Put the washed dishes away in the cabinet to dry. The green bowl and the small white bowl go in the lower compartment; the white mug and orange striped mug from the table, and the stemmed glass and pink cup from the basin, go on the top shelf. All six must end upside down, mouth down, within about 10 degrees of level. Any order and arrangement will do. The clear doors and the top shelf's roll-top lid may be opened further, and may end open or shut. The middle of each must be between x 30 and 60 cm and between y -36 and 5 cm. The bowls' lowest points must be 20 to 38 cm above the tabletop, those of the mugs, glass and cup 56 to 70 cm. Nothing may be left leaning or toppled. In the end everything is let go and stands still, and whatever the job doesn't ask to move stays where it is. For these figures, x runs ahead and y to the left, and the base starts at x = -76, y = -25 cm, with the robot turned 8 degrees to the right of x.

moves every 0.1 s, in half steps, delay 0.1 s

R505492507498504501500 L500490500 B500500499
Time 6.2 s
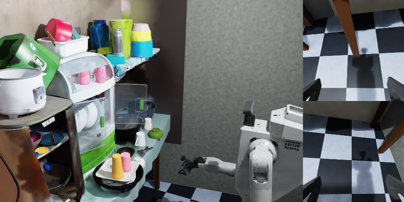C520 R558842767431559541539483591089e693814697 L504847626425562522538514591089e647814576 E500513

R509484511497510499500 L499480498
R519466525495522498500 L498450501502500506500
R524450531492530501500 L496428502503502507500
R526438535491534504500 L497404503504502509500
R524434536488536503500 L499394503504502509500
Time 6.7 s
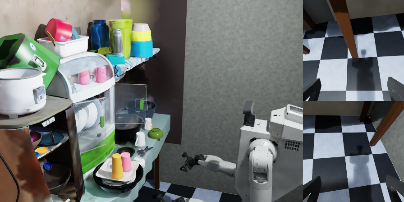C520 R565837774440562550554485583089e689814691 L504836628424560524539513591090e646814575 E500513

R524434536488536503500 L497384503504502509500
R522432536489536505500 L497382503506502508500
R522432536490536507500e519496596 L495380504507502510500
R524426536489536505500e538500631 L495374504505502511500e466502497
R536410550492538501500e537502649 L493372505505504511500
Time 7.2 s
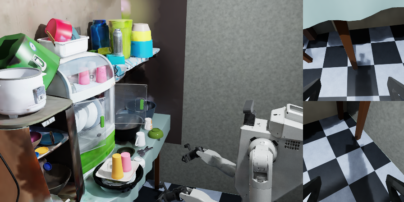C520 R569824782455566560577495564089e676812684 L506810630421554528541512590090e643813573 E500513

R564394573492548497500e509496624 L490408502504502509500
R545410550493534499500e498494588 L494428496500500506500
R524406531494526500500e478476540 L496416502500502506500
R513410521499518507500e465458495 L497386499501504508500e428426402
R504442505496510500500 L494400496501502508500e453416424
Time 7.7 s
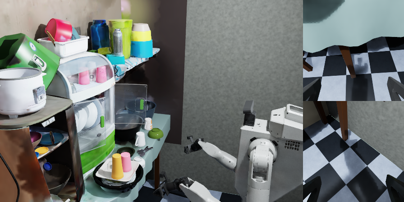C520 R578809792470568567590497543089e679811700 L506791632420550533543510590090e632809561 E500513

R500456494495504498500 L490404496502500510500e469418452
R500458496 L492416497500500506500
R504454500497502499500 L499416509502502506500
R504464500 L498438505
R504470498 L496434506504502505500e467468484
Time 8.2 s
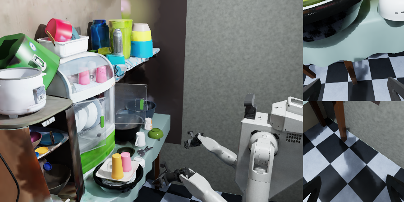C520 R579799792473569567592498540089e674800696 L505772632417545534543511590090e625794551 E500513

R501470497500502500500 L495426509504502505500e461456475
R502468499 L490412507503502507500
R500472496 L489432500501498508500
R501474497e498482496 L492434506503500507500e467464484
R502468499 L497430512504502505500e463446474
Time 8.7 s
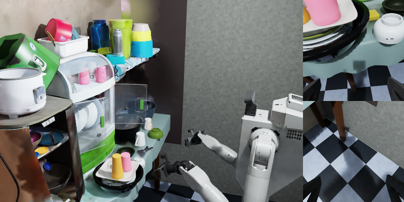C520 R579795792474570567592498538089e674795694 L504758634416541537544510589090e618786549 E500513

R502466499 L494418511502504506500
R502472499 L486424497501498508500
R502474499500502500500 L489432505503498507500e463450479
R504472498 L493432514504500505500e460436471
R503466497 L491418515502504506500
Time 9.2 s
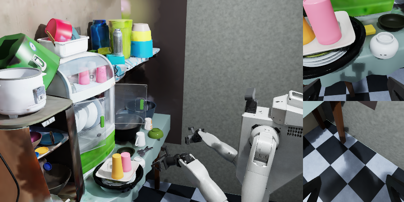C520 R580790792474569567593498537089e673791694 L504745638417538540546508588090e611778546 E500513

R501476497e498480496 L481426495502498510500e464456487
R501470497 L489430505503500507500
R501468497 L494432516504502505500
R502466499497502499500e496462491 L491422519504502505500e458432487
R502472499 L491434510504500505500e458430472
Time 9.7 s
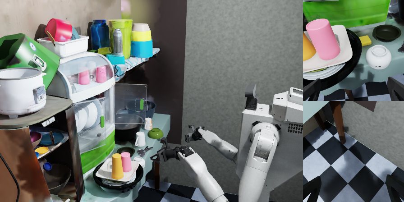C520 R580785792474569567593499537089e673786693 L502731641416534542547509588090e603768543 E500513

R501472497 L486430504502500506500
R501472497 L479420502501496508500
R503468497 L488420523505500507500e454436498
R501472497e500474496 L494442518e459436480
R501474497 L484432504502500506500
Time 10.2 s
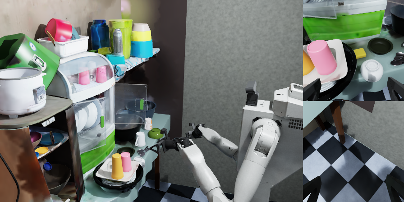C520 R581779792475570567593499536089e672780692 L501717647416531545549507587090e594756542 E500513

R501468497 L477420501503498507500
R503466497500502500500 L483416522505502507500
R502472499 L493440518504502505500e468444496
R501476497 L489440515504500505500e460448497
R501472497 L485432515502500506500
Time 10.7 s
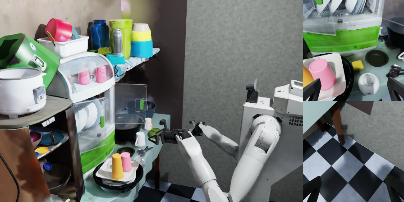C520 R581775792476570567594499535089e672775690 L499704650416527547550507586090e586745542 E500513

R503464497 L478410514505498507500
R501474497e498482494 L487434516506500504500e468458511
R502472499 L490438517504500505500e472444501
R502470499500502500500e495468493 L484434518502500506500e471442508
R502466499e493472490 L478416520505500507500
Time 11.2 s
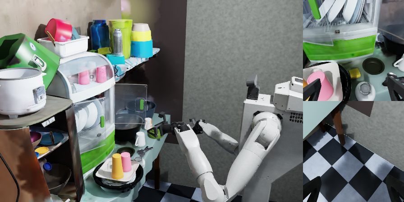C520 R581770792476570567594499534089e672770690 L496692655416524548551507586090e579735544 E500513

R501472497 L486432513506500504500
R501474497 L489436520506502504500
R503472497 L487438525503502503500e472450516
R503464497 L485426532504502505500e468432518
R502474499 L487428514505500507500
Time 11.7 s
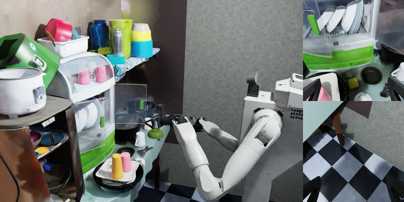C520 R582765791476570568594499533089e671765689 L494680661416521550552506585090e573726548 E500513

R502472499497500499500 L482426510505498507500
R501470497 L483432522504500505500
R501464497500502500500 L483424531506502504500
R501474497 L490438524506502504500
R501474497 L489436520504500505500e472454516
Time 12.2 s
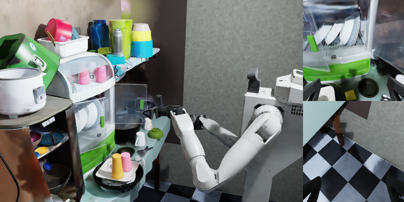C520 R582760791477570567595499532089e671760688 L490665666416516552553505585090e568716553 E500513

R502470499 L484432524504500505500e472440516
R504466498 L481420527506500504500
R504472498 L486432513506498504500
R502474499499502498500 L489434520506500504500
R502472499e494460492 L488436527504502505500e482442519
